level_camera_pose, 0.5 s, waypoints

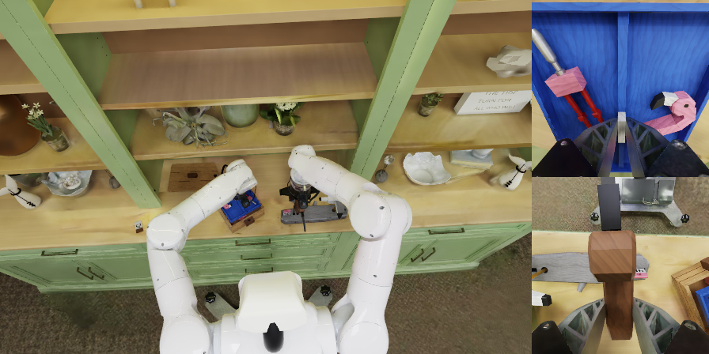R 99 1086 595, -1 100 10, -100 0 -8, 26. L -162 1167 660, -18 94 28, -84 0 -54, 7. Camera 1265, -2 84 54, 100 2 0
R525772399499600510400500492026 L459792415482594528416500446007

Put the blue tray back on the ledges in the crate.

R525772399499600510400500492000 L460793415482594528416500446000
